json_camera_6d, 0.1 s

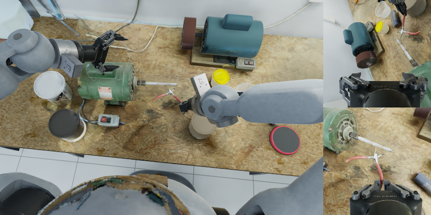R 80 -13 844, -24 -1 97, 91 -35 22, 9. L -129 -184 738, 62 -19 76, -39 77 51, 102. Camera 941, 0 -34 -94
{"right": {"position": [0.080, -0.013, 0.844], "rotation": [-0.334, -0.938, -0.096, 0.912, -0.347, 0.217], "gripper": 0.009}, "left": {"position": [-0.129, -0.184, 0.738], "rotation": [0.678, 0.613, -0.404, -0.390, 0.767, 0.509], "gripper": 0.102}}

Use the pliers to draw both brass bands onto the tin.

{"right": {"position": [0.080, -0.013, 0.844], "rotation": [-0.334, -0.938, -0.095, 0.913, -0.347, 0.217], "gripper": 0.000}, "left": {"position": [-0.072, -0.159, 0.747], "rotation": [0.458, 0.846, -0.273, -0.652, 0.529, 0.543], "gripper": 0.102}}
